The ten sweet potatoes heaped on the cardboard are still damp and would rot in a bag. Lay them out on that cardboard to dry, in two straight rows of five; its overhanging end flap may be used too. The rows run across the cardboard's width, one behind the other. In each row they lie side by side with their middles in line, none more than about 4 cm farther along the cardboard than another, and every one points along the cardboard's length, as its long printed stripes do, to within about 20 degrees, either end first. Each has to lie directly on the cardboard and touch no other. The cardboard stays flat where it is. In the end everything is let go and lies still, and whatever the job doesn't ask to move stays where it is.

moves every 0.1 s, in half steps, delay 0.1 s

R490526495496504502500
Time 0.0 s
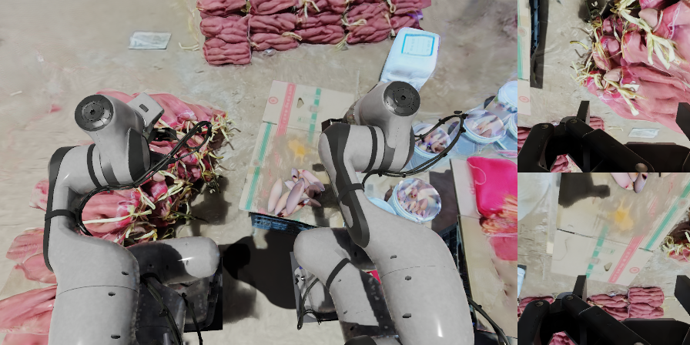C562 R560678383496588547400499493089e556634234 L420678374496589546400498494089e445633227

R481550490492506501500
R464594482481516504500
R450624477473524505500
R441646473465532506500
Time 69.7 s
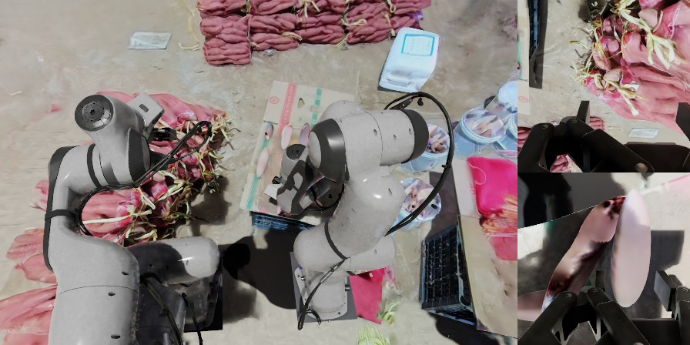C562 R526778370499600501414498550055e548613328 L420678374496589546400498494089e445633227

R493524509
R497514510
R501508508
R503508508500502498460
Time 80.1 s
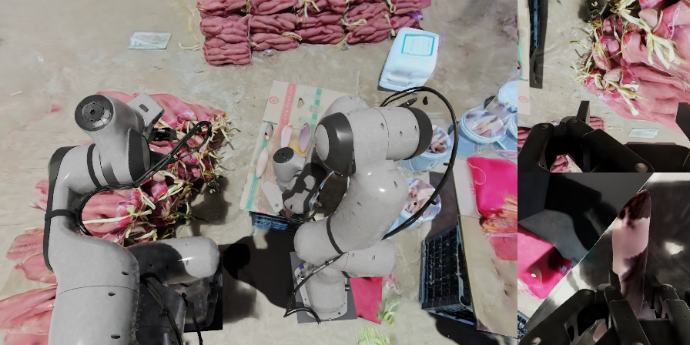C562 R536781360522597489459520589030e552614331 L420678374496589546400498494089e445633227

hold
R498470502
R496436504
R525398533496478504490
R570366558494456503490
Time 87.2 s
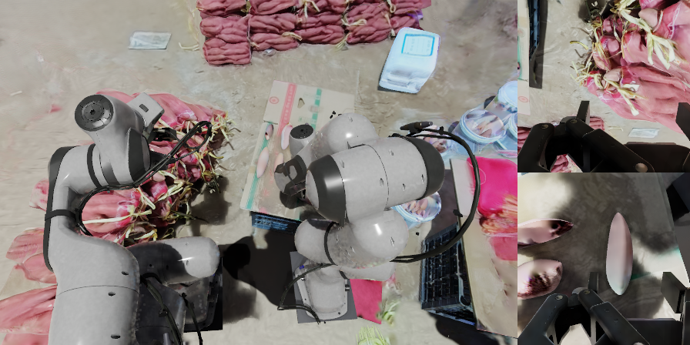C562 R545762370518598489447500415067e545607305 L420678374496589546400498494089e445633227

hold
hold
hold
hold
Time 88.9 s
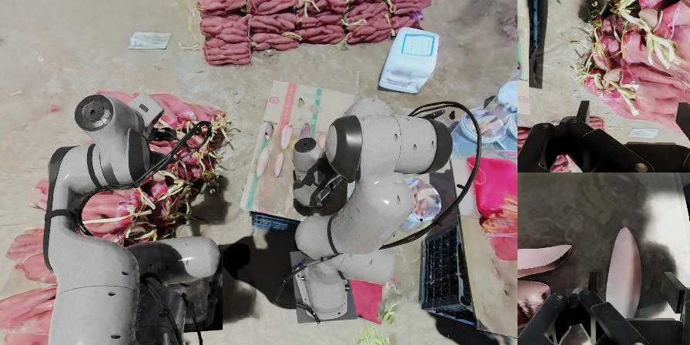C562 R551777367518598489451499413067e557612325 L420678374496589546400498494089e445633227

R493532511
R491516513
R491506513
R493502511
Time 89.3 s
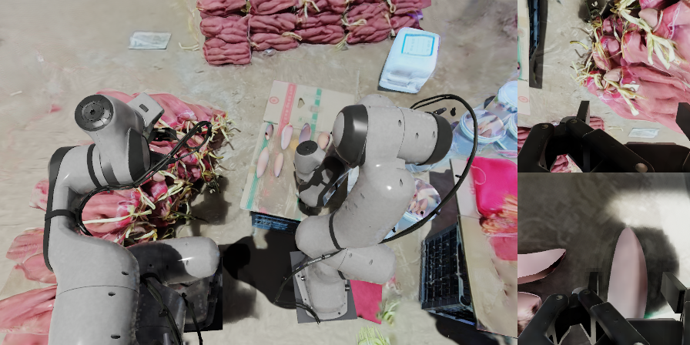C562 R551782367516598487450497413067e561615333 L420678374496589546400498494089e445633227

R495502510504500496460
R495502508504500496460
R495502506504502498460
R498502504502502498460
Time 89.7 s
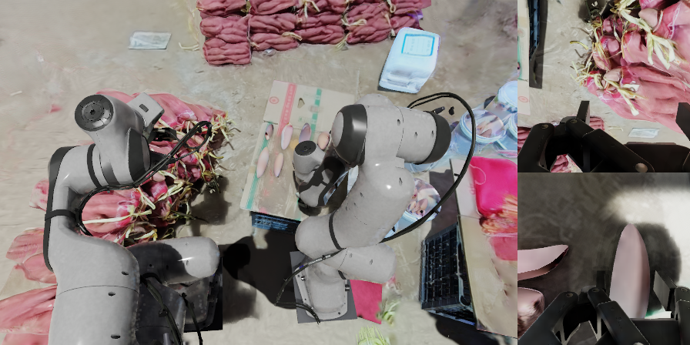C562 R550782368517598489450499413049e561616333 L420678374496589546400498494089e445633227

R500502502502502500460
R500502502500500500464
R500502502500500500465
R500500502500500500465
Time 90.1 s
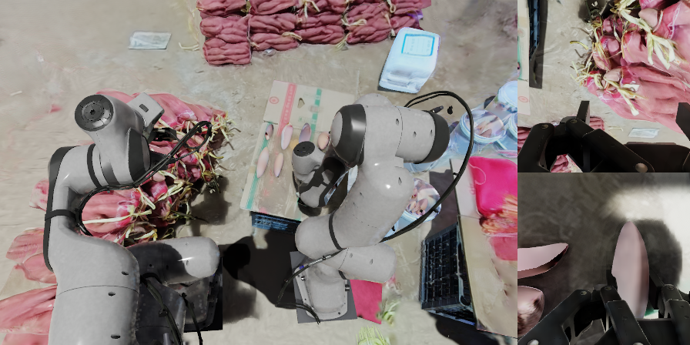C562 R550782368518598489450500413035e560616334 L420678374496589546400498494089e445633227

R498468504
R495436506
R486400533502532500490
R488372553504562498490
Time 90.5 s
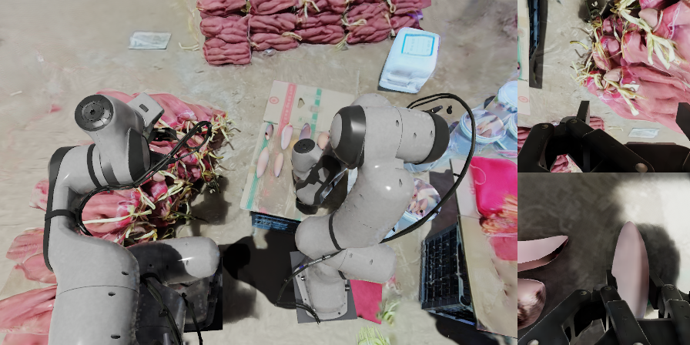C562 R548781369516598489449498414035e560615333 L420678374496589546400498494089e445633227

R495384568503588494490
R491404584503602494490
R484440591500610496490
R476472592498614500490
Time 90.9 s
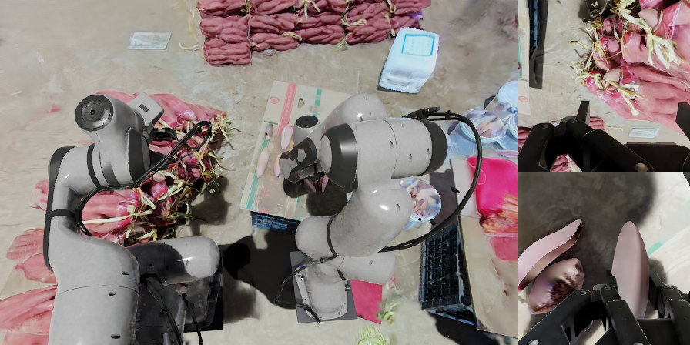C562 R544766383510599488417502445035e553610321 L420678374496589546400498494089e445633227

R466506595497614506490
R459530602495616508490
R463562582493592509490
R465586565491566507490
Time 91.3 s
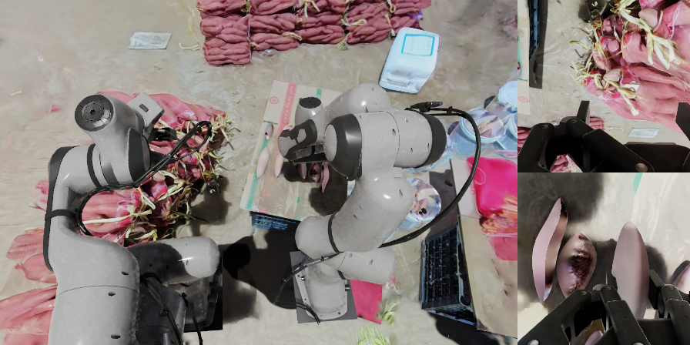C562 R541764400502599489400502499035e556613329 L420678374496589546400498494089e445633227

R474590535491538505490
R482584518494520503490
R489562507496508504490
R494542501
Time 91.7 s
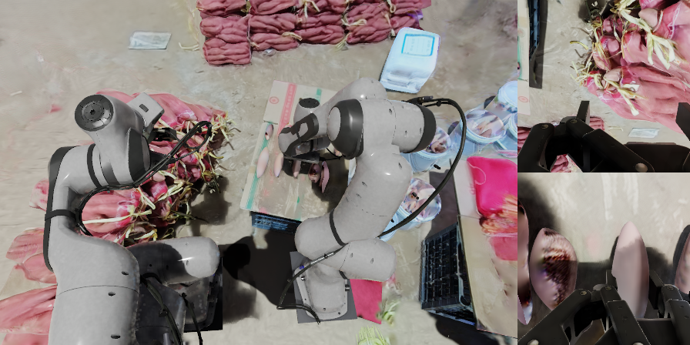C562 R537776406497599486402500521035e561622343 L420678374496589546400498494089e445633227

R498526502
R498520500
R498516500
R496516498
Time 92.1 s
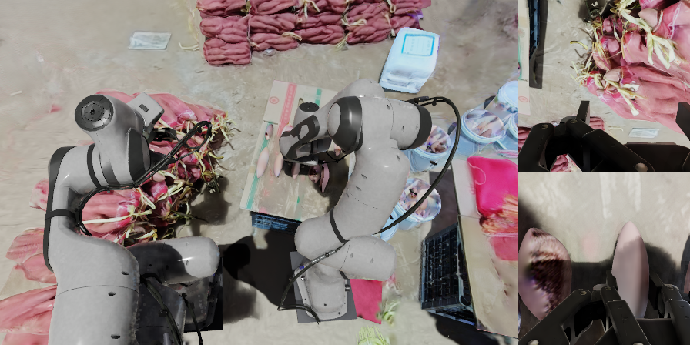C562 R537782406496599486402499522035e562625348 L420678374496589546400498494089e445633227

R496512498
R496512498
R496512498
R496512498
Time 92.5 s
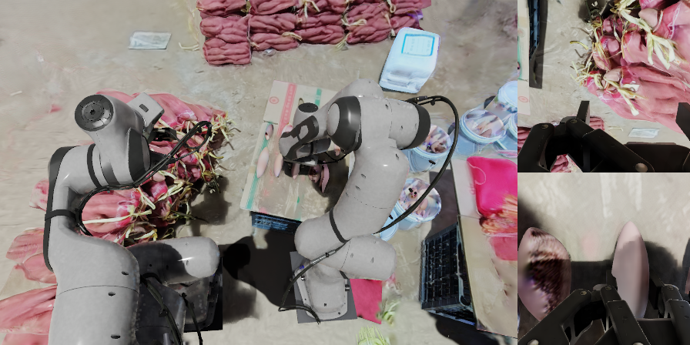C562 R537782406497599486402500522035e562626348 L420678374496589546400498494089e445633227

R496510498
R496510498
R496510498
R496510498
R496510498498500500520
R496510498498500500520
R496510498498500500520
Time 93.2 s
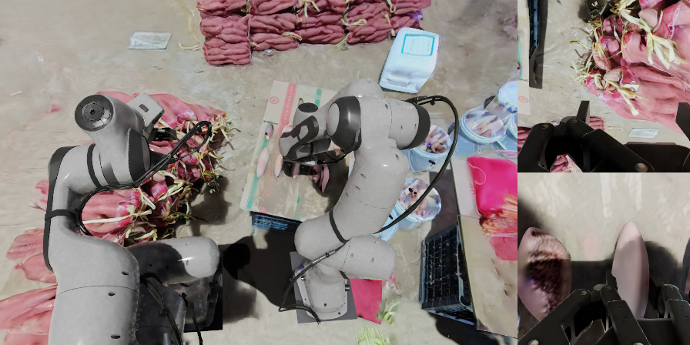C562 R537782406497599486402500522039e561626348 L420678374496589546400498494089e445633227

R496510496498500502513
R498504496
hold
R502496500
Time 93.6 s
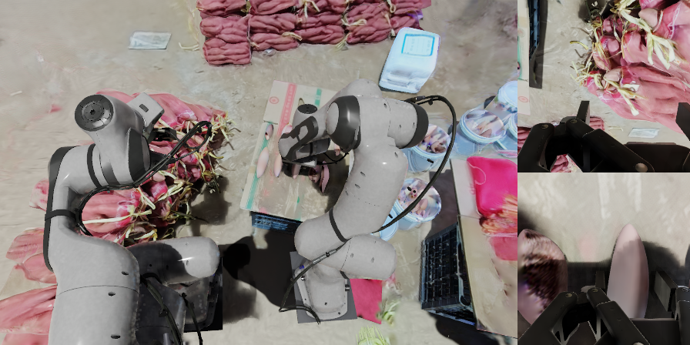C562 R537784406497599485402500522055e562627349 L420678374496589546400498494089e445633227

R502494500
R502494498
R502496496
R502496496
R502496496
R502468500
R504438504
R526398487504500498500
R550366465504498498500
R585372423511498495495
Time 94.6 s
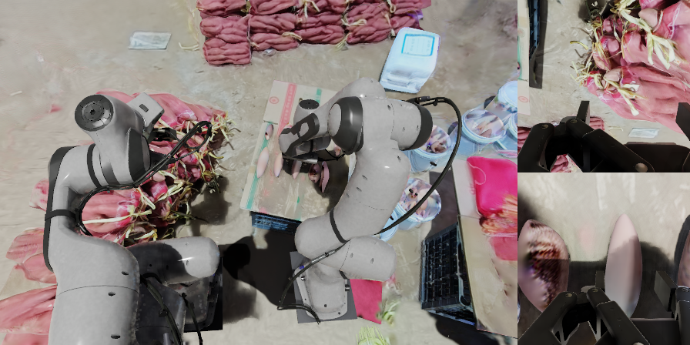C562 R537777409495599488403498523055e561623344 L420678374496589546400498494089e445633227

R609386387513498493495
R619418364515498492493
R618440360517500492500
R604466376517500492500
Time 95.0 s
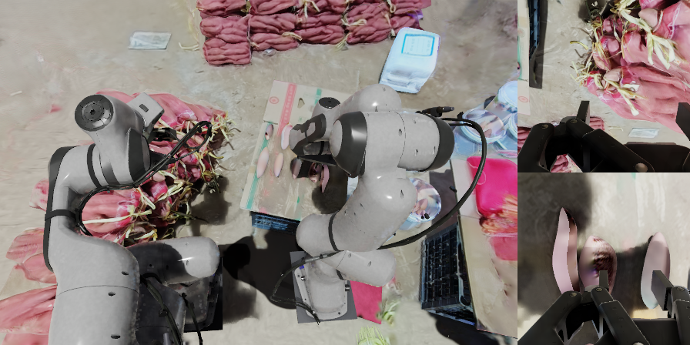C562 R550764400496600492403498523049e559612327 L420678374496589546400498494089e445633227

R588484393515498492500
R560502426511498493500
R537518454506498497500
R518516478
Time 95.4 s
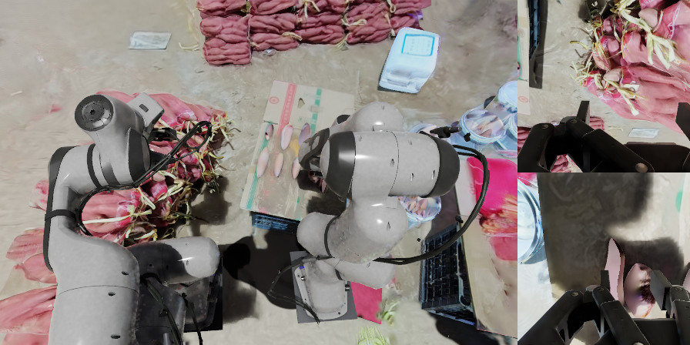C562 R564761383499600498403500523047e552607312 L420678374496589546400498494089e445633227

R509510491
R506506499
R504506500
R504506500
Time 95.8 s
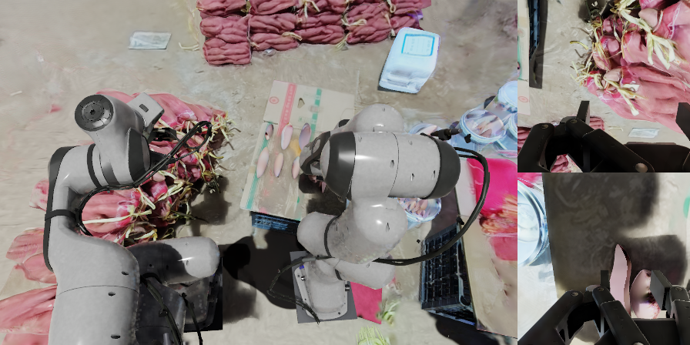C562 R565762382500600499403500523047e552607312 L420678374496589546400498494089e445633227

R504506500
R504506498
R502504498
hold
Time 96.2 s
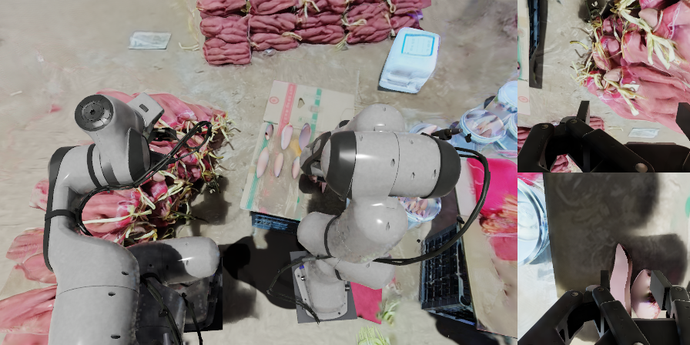C562 R565763382499600500403499522047e553607312 L420678374496589546400498494089e445633227

hold
hold
hold
R498526504
R497552506
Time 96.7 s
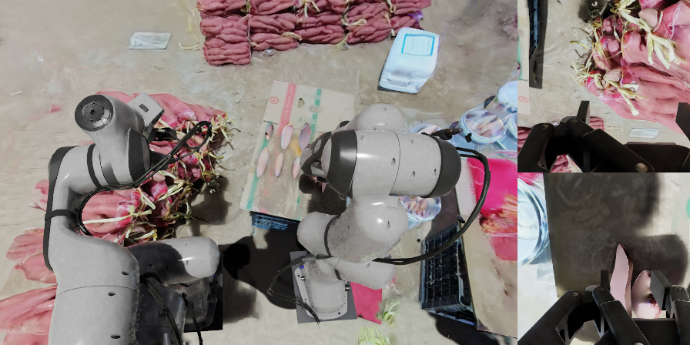C562 R566763382499600500402499522047e554608313 L420678374496589546400498494089e445633227

R495578506500502500495
R492598503500504502495
R489596505498506504500
R487588509498506504500
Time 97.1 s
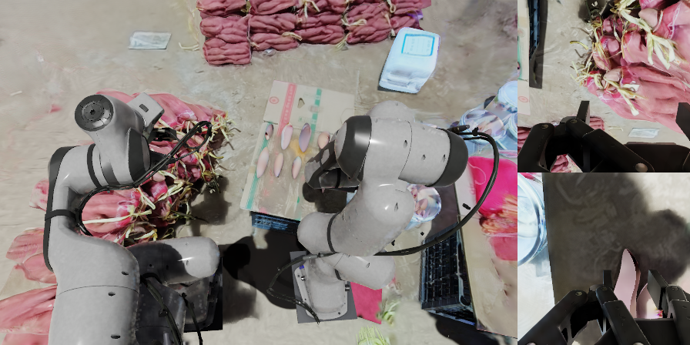C562 R566772381501600501402501520042e561611322 L420678374496589546400498494089e445633227

R488568515498506502500
R490550517
R492530519
R496516518
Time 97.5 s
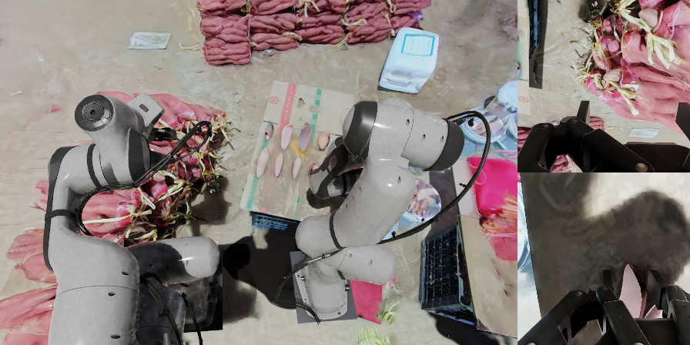C562 R565782380499600501402499521042e567617334 L420678374496589546400498494089e445633227

R498506522
R501502524
R501500526
R501502526
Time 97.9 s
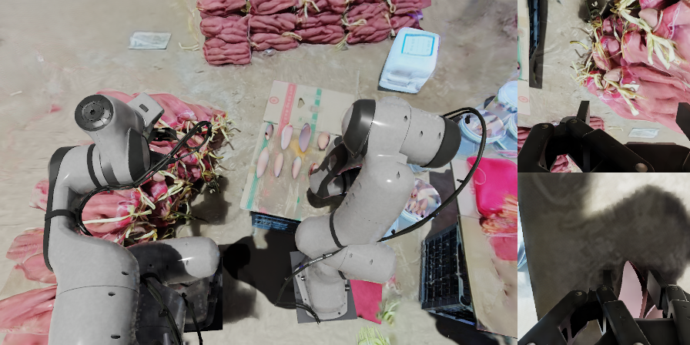C562 R566783382499600501402499521042e567618336 L420678374496589546400498494089e445633227

R500502522
R498504518
R497504512496502498460
R497506508496504498460
